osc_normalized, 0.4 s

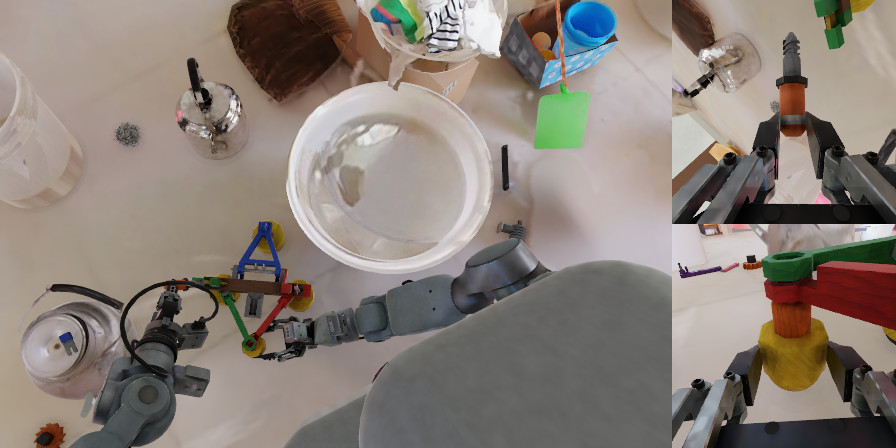R 263 205 46, 25 93 -27, 96 -27 -1, 50. L 407 282 270, 72 -18 -67, -40 68 -62, 20. Camera 110 68 1198, 28 -14 -95, -44 -90 0

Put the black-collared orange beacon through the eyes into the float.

[0.000, 0.000, 0.000, 0.000, 0.000, 0.000, 0.83, -0.055, -0.145, -0.062, 0.228, -0.225, -0.334, 1.00]
